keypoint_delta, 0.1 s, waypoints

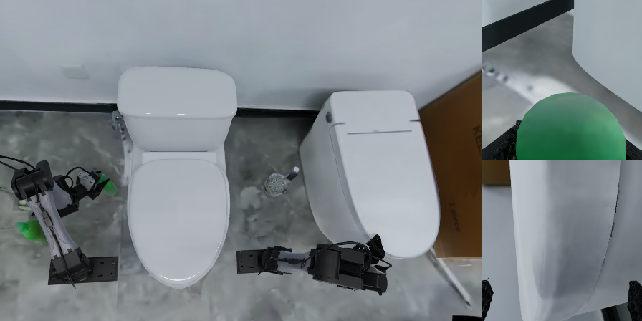R 682 1116 83, 61 32 73, -21 95 -25, 93. L -350 1397 359, 59 42 69, 75 2 -66, 49. Camera 1591, 17 93 31, 98 -18 0

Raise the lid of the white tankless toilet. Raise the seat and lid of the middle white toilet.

R496504502502495500500504498 L509514484472506520532511467
